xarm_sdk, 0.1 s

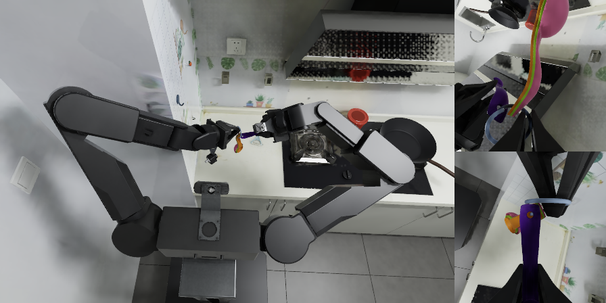R 334 -135 527, 20 61 -77, 85 29 44, 14. L 336 -60 531, 50 -77 -40, 70 63 -34, 6. Camera -185 -45 1271, 51 1 -86, 5 -100 1
right.set_servo_cartesian([333.6, -134.7, 527.1, 150.2, -27.3, 123.4])
right.set_gripper_position(119)
left.set_servo_cartesian([335.9, -60.1, 531.1, -139.2, 58.5, 168.5])
left.set_gripper_position(47)

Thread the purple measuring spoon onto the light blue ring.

right.set_servo_cartesian([334.6, -134.0, 523.5, 150.0, -27.4, 123.3])
right.set_gripper_position(0)
left.set_servo_cartesian([335.8, -60.2, 531.1, -139.2, 58.5, 168.5])
left.set_gripper_position(0)
